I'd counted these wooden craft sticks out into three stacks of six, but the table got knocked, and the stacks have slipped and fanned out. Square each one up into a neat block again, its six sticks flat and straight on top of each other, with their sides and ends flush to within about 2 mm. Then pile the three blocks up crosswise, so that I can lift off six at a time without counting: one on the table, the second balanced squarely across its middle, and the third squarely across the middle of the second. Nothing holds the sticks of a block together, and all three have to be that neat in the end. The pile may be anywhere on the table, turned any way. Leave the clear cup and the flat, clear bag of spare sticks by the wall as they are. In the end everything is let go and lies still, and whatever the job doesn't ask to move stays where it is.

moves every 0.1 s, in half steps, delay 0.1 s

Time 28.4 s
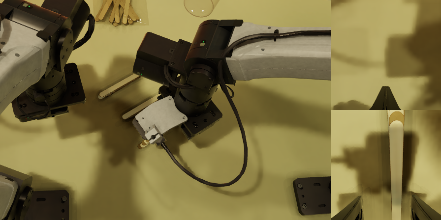C564 R545673320510600498448507585048 L491661314506600504594493534000

R517456534493616511460 L638526448502444480500
R527460533489634511460 L626550449500444482500
R535466528485644510472 L585570459495450489500
R537470526483648512491 L551576469494456497500
R532470523482640514500 L522558486498468502500
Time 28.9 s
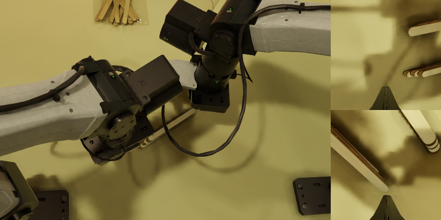C564 R552672329505599490514509599000 L515669305518598509584480551000

R526470521484632516500 L506540497497480506500
R513482513488604517500 L502526504500488504500
R505496507490580515500 L504522504502494504500
R498506498493550511500 L502520502
R494510495495530510500 L502516502
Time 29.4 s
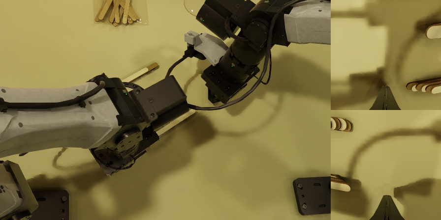C564 R559673334491599486573516567000 L517675305517598510578481560000

R485504492497516508500 L502512500
R481502490499510508500 L500510500
R479502488499506506500 L500508500
R482506484498506504500 L500508500
R482504484496504504500 L502508500
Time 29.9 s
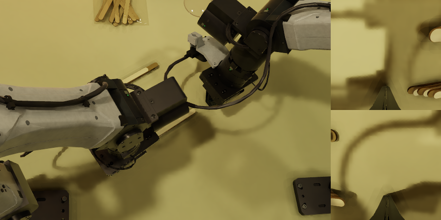C564 R558677334487598488578518560000 L517676305516598510578481560000

R484506484 L500506500
R487504487 L500506500
R487504487 L500506500
R487502487 L500506500
R487504487 L500506500
